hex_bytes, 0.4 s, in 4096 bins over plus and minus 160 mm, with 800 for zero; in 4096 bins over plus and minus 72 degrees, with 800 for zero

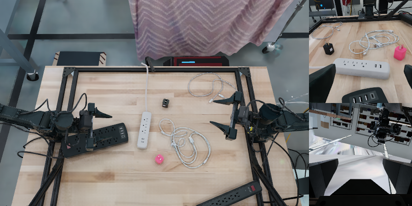R 238 821 341, -97 2 23, -22 19 -96, 80. L -184 895 305, 96 28 8, 7 7 -100, 80. Camera 1047, 0 91 42, 100 0 0

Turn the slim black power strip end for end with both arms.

6E9A748325E692646B0009D98EA8F27B3851637000
